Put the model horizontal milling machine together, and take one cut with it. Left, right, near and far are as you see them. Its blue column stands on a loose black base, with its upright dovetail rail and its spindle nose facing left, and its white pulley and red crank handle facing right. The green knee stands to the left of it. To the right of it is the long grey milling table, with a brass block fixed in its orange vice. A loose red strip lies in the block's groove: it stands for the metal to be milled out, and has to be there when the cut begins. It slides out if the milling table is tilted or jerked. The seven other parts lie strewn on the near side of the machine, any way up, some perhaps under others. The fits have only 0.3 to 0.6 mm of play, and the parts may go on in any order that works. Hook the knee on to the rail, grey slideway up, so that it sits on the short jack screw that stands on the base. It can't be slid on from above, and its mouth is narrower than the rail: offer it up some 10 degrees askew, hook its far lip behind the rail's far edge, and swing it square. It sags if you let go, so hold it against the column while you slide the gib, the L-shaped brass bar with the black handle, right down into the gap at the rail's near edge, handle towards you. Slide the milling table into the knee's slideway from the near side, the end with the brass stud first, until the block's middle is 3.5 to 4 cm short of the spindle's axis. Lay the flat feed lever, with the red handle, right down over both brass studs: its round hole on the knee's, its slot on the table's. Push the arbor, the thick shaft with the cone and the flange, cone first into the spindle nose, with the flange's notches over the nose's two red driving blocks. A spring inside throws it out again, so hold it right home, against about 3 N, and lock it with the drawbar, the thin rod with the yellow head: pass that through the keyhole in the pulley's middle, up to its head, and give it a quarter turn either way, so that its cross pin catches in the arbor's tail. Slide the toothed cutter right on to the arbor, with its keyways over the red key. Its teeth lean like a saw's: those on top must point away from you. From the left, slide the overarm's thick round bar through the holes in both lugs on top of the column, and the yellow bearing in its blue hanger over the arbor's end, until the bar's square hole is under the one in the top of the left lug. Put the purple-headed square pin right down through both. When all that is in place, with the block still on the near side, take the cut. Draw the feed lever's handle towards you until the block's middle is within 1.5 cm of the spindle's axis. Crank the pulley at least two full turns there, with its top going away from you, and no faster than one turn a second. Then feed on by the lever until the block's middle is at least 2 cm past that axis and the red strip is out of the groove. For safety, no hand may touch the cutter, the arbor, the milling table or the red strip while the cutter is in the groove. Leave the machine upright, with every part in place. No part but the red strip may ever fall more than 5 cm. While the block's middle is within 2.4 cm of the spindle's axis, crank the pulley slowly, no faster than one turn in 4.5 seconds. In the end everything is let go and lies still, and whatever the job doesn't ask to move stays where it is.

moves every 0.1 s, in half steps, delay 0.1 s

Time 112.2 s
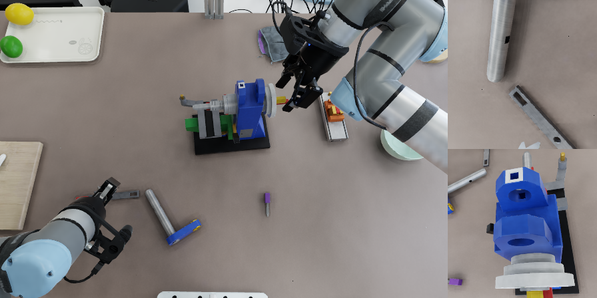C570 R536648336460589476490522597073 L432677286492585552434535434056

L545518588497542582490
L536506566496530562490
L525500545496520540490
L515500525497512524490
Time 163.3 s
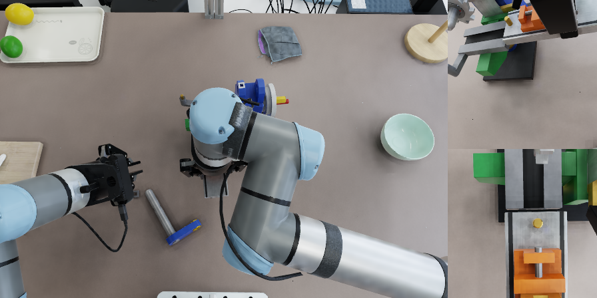C570 R497664294500600501599500511057 L453660297536582545521540411018

R500502502
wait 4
R500500502
R500500504
R498500506
R498498506
R498498506
R498498506
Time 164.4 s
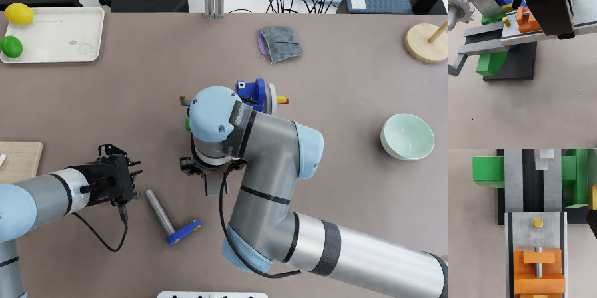C570 R497665295500600502599499511057 L453660297536582545521540411018

R498500506
R498500506
hold
hold
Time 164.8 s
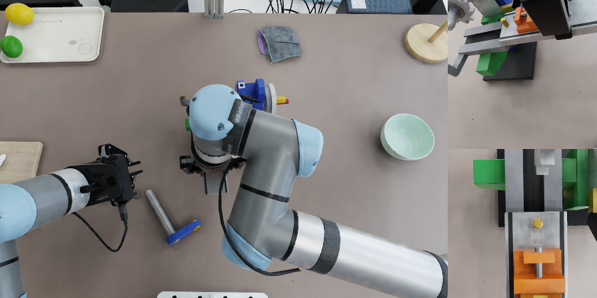C570 R497665296500600502599499511057 L453660297536582545521540411018

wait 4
R500500500
R500500504
R498500506
R498500508
R498500508
R498500508
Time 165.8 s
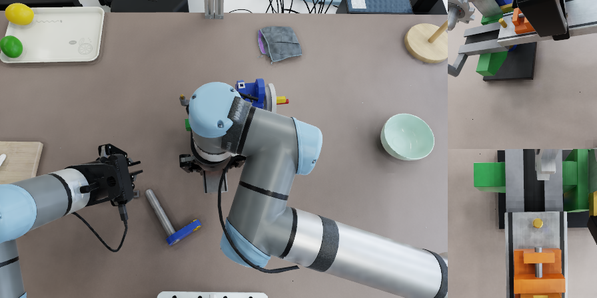C570 R496665297500600502599500511057 L453660297536582545521540411018

R498500508
R500500508
R500500506
R500500508
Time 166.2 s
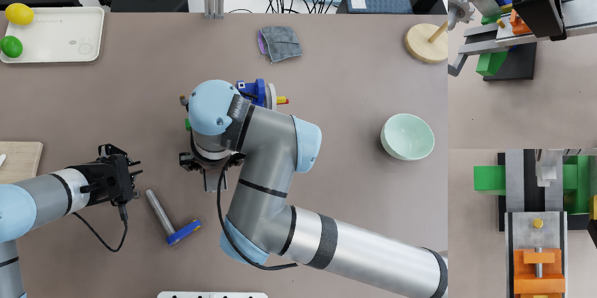C570 R496665298500600502599499511057 L453660297536582545521540411018

R500500508
R498500508
R498500508
R498500506
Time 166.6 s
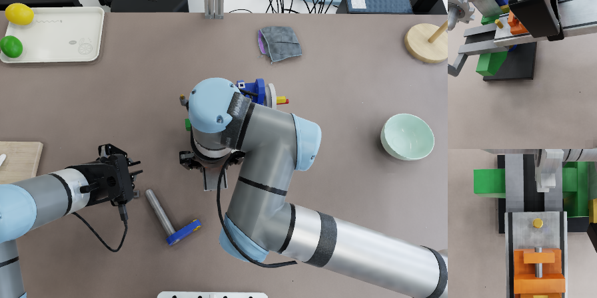C570 R496665299500600502599500511057 L453660297536582545521540411018

R500500504
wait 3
R500500504
R498500506
R498500506
R498500506
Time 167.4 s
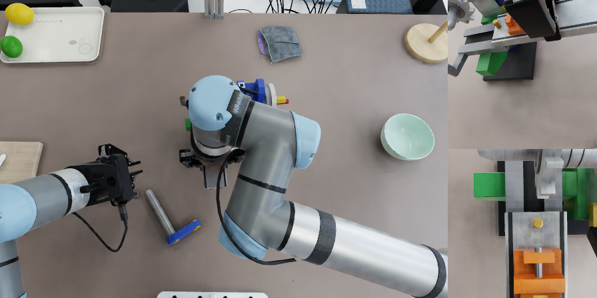C570 R496665299500600502599499511057 L453660297535582545521540411018

R498500506
R498500508
R498500508
R498500508
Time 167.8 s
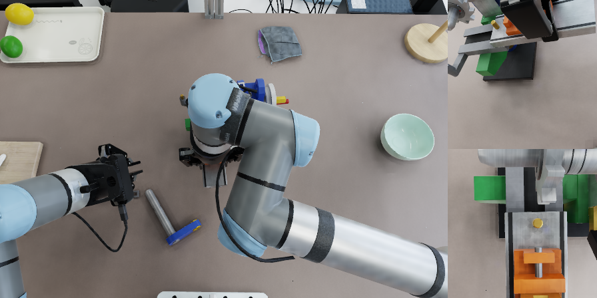C570 R496665300500600502599499511057 L453660297535582545521540411018

R498500506
R498500506
R498500506
R498500506
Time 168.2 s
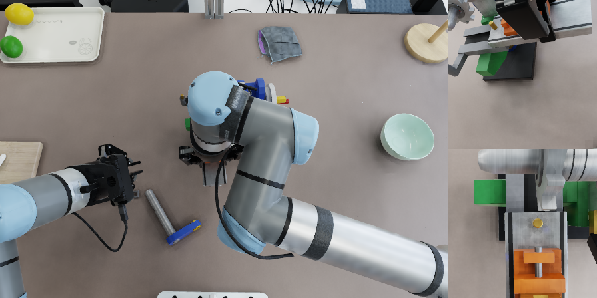C570 R496665301500600502599499511057 L453660297535582545521540411018

R498500508
R500500506
R500500504
hold
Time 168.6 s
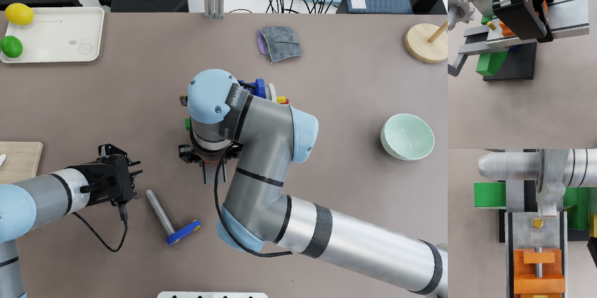C570 R496665302500600502599499511057 L453660297535582545521540411018

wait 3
R500500502
R498500504
R498500506
R498500508
R498500508
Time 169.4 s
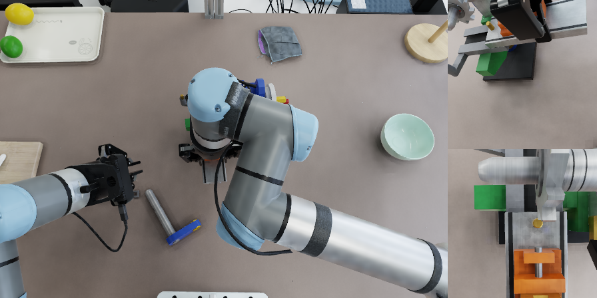C570 R496665303500600502599499511057 L453661297535582545521540411018

R498500508
R498500508
R498500508
R498500506
